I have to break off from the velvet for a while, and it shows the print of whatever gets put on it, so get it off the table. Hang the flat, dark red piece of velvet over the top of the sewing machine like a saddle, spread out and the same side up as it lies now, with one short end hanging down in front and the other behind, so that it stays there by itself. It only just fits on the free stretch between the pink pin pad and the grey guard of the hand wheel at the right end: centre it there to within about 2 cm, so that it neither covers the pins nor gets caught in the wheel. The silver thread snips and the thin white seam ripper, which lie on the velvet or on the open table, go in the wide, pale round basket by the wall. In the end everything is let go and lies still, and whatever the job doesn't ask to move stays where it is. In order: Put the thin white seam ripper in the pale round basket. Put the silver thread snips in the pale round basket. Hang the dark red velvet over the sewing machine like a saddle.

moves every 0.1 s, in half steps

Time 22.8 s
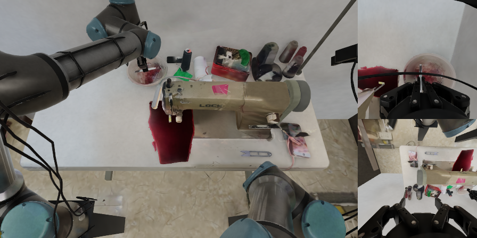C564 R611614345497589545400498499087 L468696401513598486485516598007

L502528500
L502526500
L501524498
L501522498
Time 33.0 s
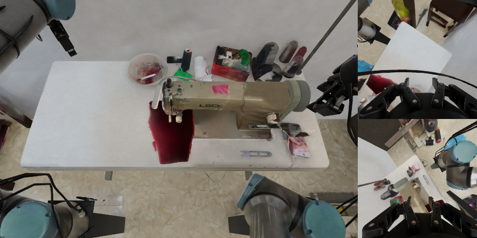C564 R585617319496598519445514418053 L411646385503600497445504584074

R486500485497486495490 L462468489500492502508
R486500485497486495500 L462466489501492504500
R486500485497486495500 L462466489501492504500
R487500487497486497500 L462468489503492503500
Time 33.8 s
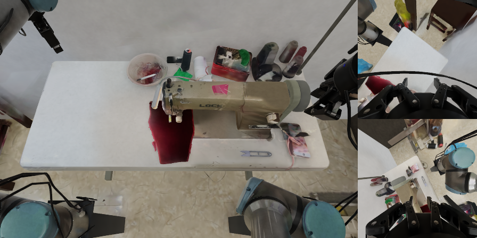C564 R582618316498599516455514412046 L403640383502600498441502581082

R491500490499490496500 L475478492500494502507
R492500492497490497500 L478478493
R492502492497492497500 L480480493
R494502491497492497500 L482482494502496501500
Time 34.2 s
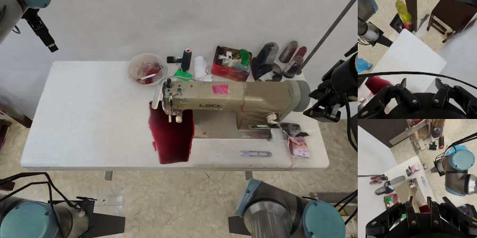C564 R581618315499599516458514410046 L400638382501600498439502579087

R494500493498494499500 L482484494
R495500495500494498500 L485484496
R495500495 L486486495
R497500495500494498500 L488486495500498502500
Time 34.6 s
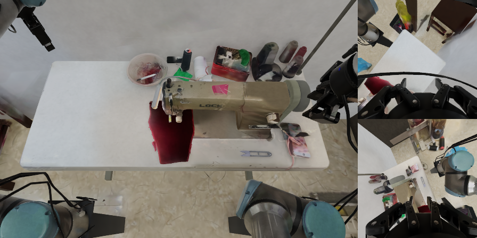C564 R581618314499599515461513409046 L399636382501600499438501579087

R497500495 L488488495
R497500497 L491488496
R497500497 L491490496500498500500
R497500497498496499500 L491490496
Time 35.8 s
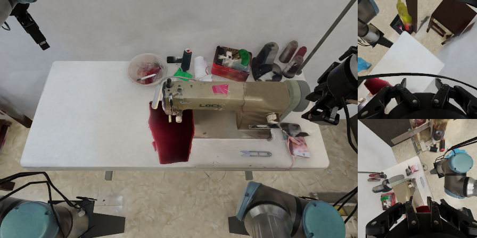C564 R580618313500599514464513407046 L396634381500600499437500578087

R497500497 L493490496
L495492497
L495492497
L498494499
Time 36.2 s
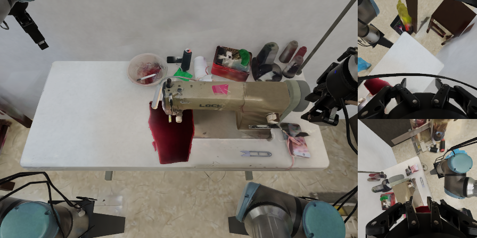C564 R579618313500599513465513407046 L395634381500600499437500577087

L498496499
L500496498
hold
hold
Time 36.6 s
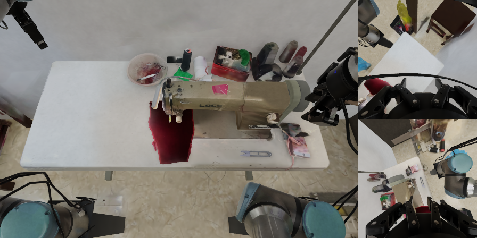C564 R579618313500599514465513407046 L395633381499600499437500577087

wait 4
R501510504500498500500
R506534515500494500500
R511572530500490500500
R517618543502486500500
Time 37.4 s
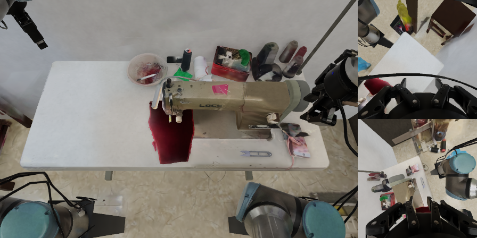C564 R580621314500599514467513407046 L395633380499600500437500577087

R519664553501482498500
R519708553501478498500
R515744544501476496500
R509698531500480498500
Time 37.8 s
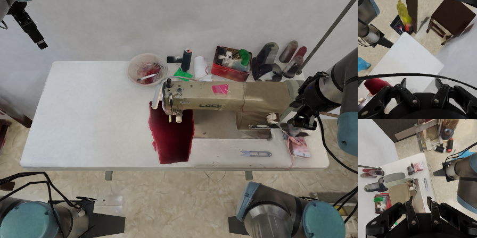C564 R582644321500599515475514404046 L395633380499600500437500577087

R505714513500478498500
R499726494500478498500
R492746477501474498500
R483754457501474496500
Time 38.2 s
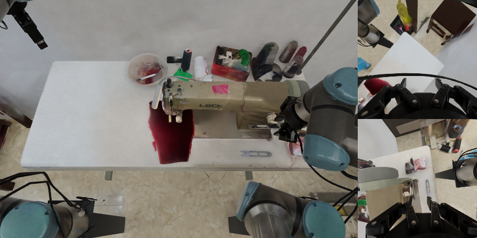C564 R583671321500599515484515402046 L395633380499600500437500577087

R478742442501474496500
R473714432501478496500
R473676432501480498500
R478628444500486498500
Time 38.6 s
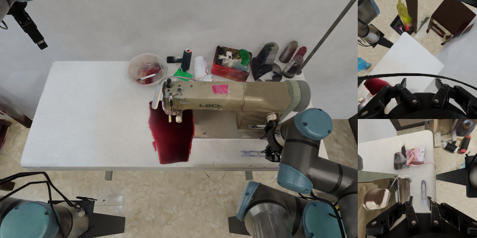C564 R580697315500599516494516401046 L395633380499600500437500577087

R484582459500490498500
R490548476
R494526485
R496514493
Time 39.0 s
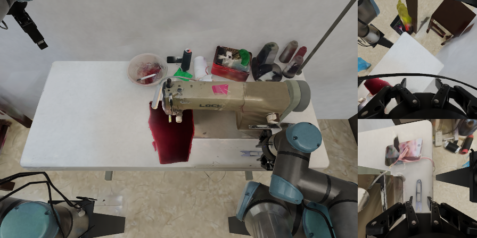C564 R579704311500599516497516401046 L395633380499600500437500577087

R499508494
R499504496
hold
hold
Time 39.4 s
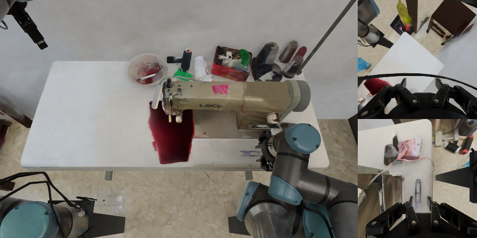C564 R579705310500599515497515401046 L395633380499600500437500577087

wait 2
R500500502
R501502504496500501500
R501504504
R501504506494500501500
R502504508494502499500
R502504508494502499500
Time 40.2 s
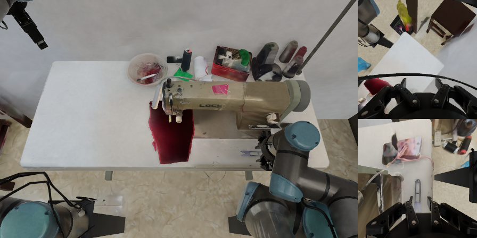C564 R579706311500599513497513401046 L395633380499600500437500577087

R502504508494502499500
R504504507494500499500
R504504507494500499500
R504504507
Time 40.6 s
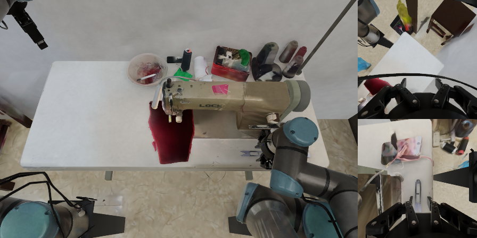C564 R579707311500599510497510401046 L395633380499600500437500577087

R501504506494500501500
R501504506
R501504506494500501500
R501504506
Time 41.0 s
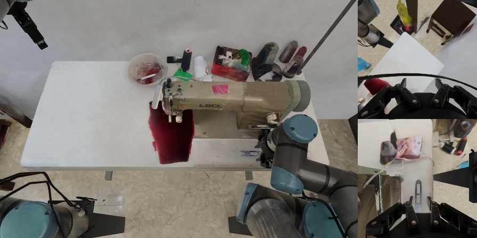C564 R579707312500600508497508400046 L395633380499600500437500577087

R502506508494502499500
R502506508494502499500
R502506508494502499500
R501506506494500499500
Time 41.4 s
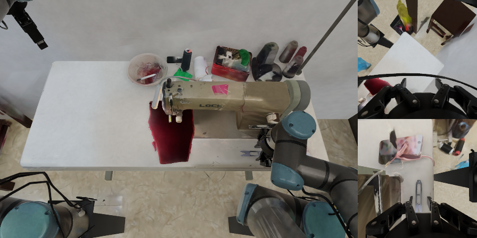C564 R579708312500600505496505400046 L395633380499600500437500577087

R501506506
R501504506
R501504506
R501506504
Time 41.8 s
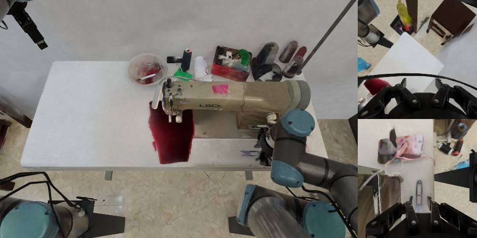C564 R579709312500600503497503400046 L395633380499600500437500577087

R501506504
R501506504
R500508502
R500508500
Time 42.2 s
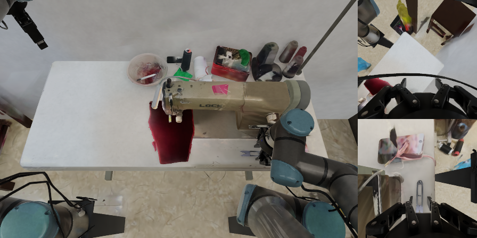C564 R579710313500600503497503400046 L395633380499600500437500577087

R500508500
R500508500
R500510500
R500510500
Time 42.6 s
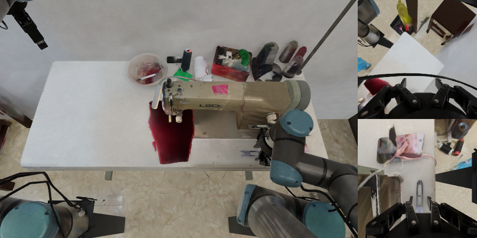C564 R579711313500600503497503400046 L395633380499600500437500577087

R500510500
R500508500
R500508500
R500508500
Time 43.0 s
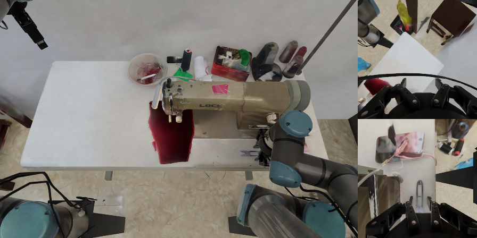C564 R579712313500600503497503400046 L395633380499600500437500577087

R500506500
R500508500
R500508500
R500508500
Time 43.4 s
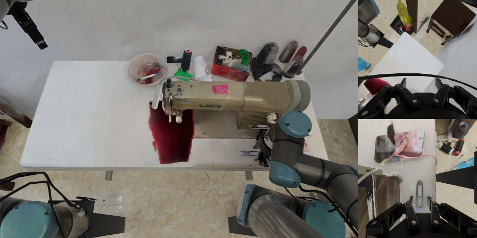C564 R579712313500600503497503400046 L395633380499600500437500577087

R500508500
R500508500
R500508500
R500500500
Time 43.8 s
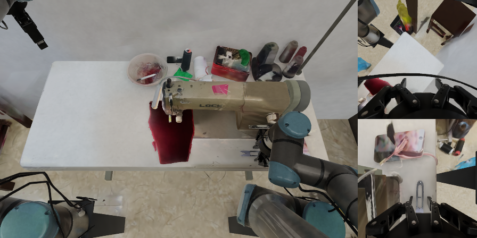C564 R579713313500600503497503400046 L395633380499600500437500577087

hold
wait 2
R500496502
R501492504
R501492504500502500460
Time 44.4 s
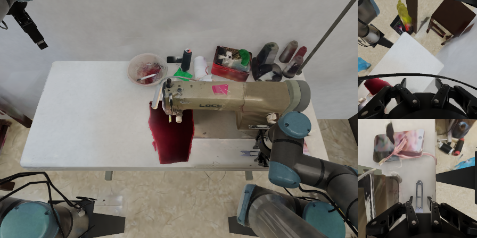C564 R579713313500600503497503400046 L395633380499600500437500577087

R501492504500502500460
R501494504500500500460
R500496502
R500498502500500500462
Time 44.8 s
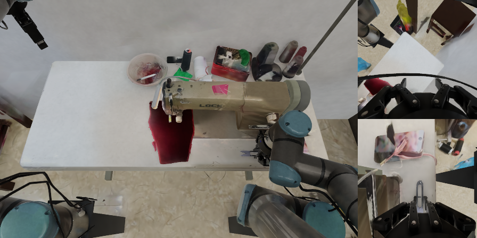C564 R579712313500600503496503400019 L395633380499600500437500577087

R500498502500500500476
R500498502500500500487
R500498502500500500487
R500500500500500500487
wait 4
R500494500
R500488500
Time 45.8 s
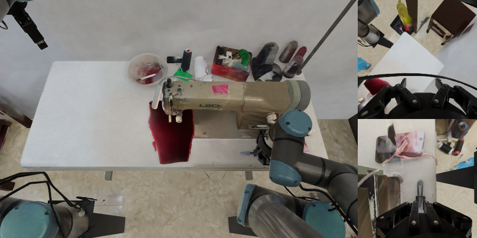C564 R579712313500600503496503400013 L395633380499600500437500577087

R497458497
R495430497
R485392496
R474362494
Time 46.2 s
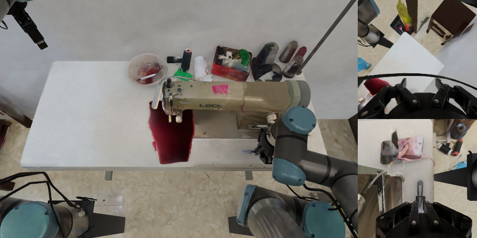C564 R579705313500600503496503400013 L395633380499600500437500577087

R457340494
R445326495
R453364495
R450360496
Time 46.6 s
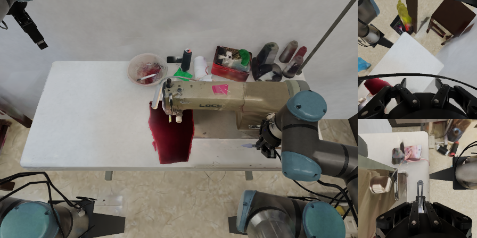C564 R573686313500600503496503400013 L395633380499600500437500577087

R446356497
R437344505
R431334515
R446372513
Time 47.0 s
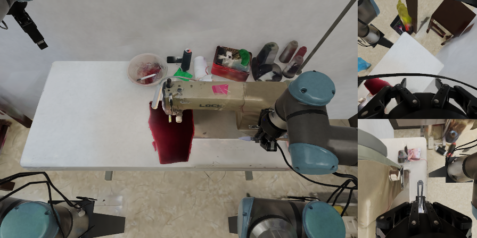C564 R566668313500600503496503400013 L395633380499600500437500577087

R443372528
R441372543
R435362561
R427354573
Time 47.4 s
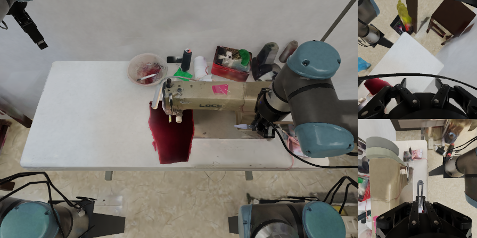C564 R559652318500600503496503400013 L395633380499600500437500577087

R442386559
R441388570498498499490
R439390581
R437388596496496499490
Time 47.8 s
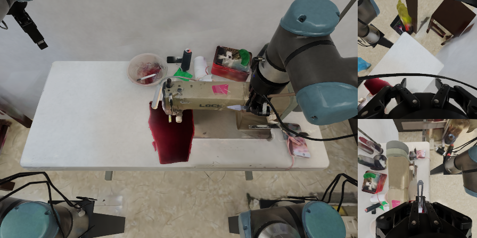C564 R552638327500600503497503400013 L395633380499600500437500577087

R436386608496494499490
R445404596496494501490
R454422581496496501490
R468448555
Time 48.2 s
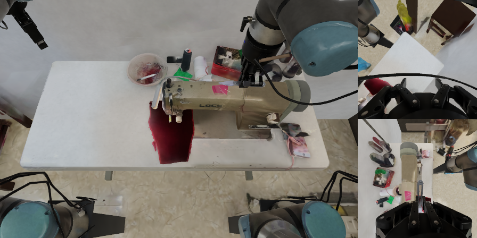C564 R545626338500600501499501400013 L395633380499600500437500577087

R479468534
R488484519
R494492510
R497498503
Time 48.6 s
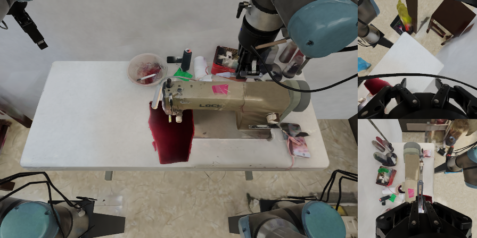C564 R543623342500600500499500400013 L395633380499600500437500577087

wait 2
R501502496
R503502497
R503502497
hold
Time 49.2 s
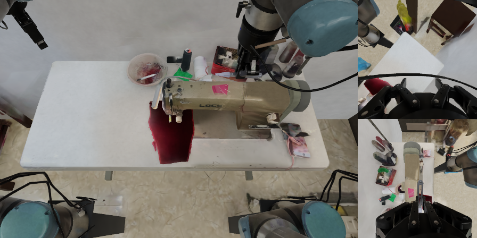C564 R543623341500600500499500400013 L395633380499600500437500577087

hold
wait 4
R494500510
R481504533
R458512572500498500490
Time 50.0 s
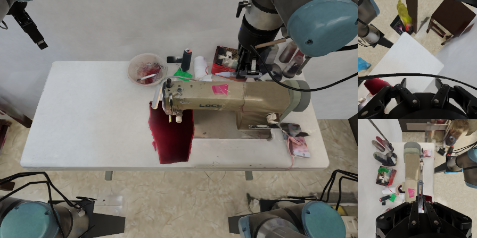C564 R543623343500600500499500400013 L395633380499600500437500577087

R430524618500496500490
R399544660
R365572697500494500490
R387564661
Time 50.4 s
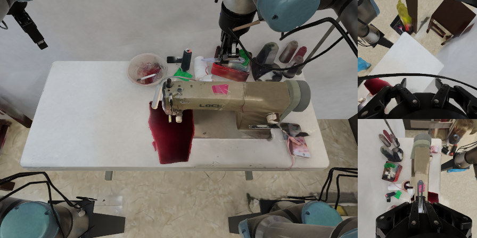C564 R532627360500600500501500400013 L395633380499600500437500577087

R361592676500494500490
R337624686500494500490
R365606648
R339640658500494500490
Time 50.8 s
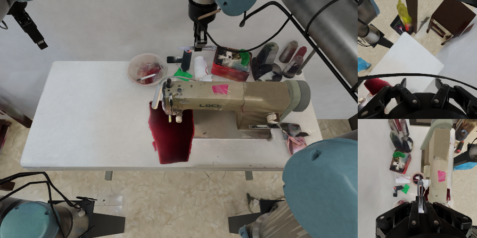C564 R516639381500600500503500400013 L395633380499600500437500577087

R318674657500494500490
R351646623
R333678619500494500490
R326698606
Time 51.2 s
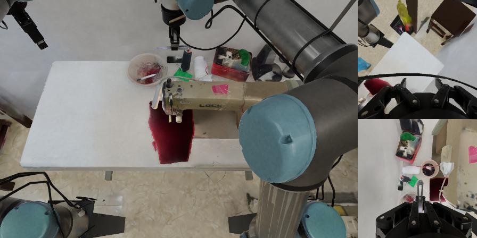C564 R496658397500600500505500400013 L395633380499600500437500577087

R361662579
R357676572500496500490
R366676557
R375668547500496500490
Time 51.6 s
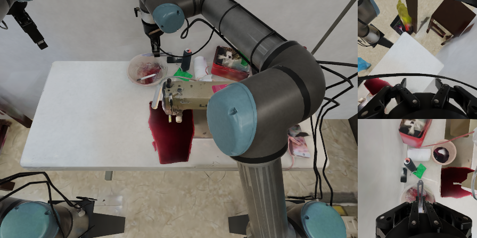C564 R479679407500600500507500400013 L395633380499600500437500577087

R399640533
R430598519
R459560508
R478532503
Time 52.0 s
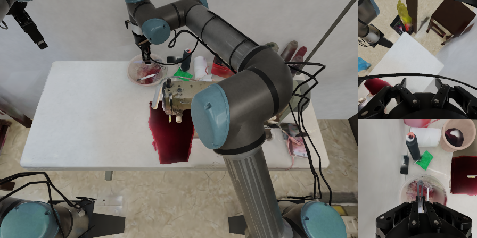C564 R470692410500600500508500400013 L395633380499600500437500577087

R488516501
R494508499
R496506499
R496504499
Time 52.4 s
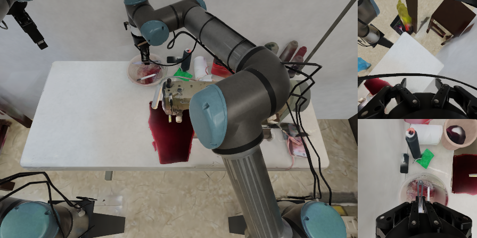C564 R469694410500600500508500400013 L395633380499600500437500577087

hold
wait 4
R502508500
R502516500
R500524500
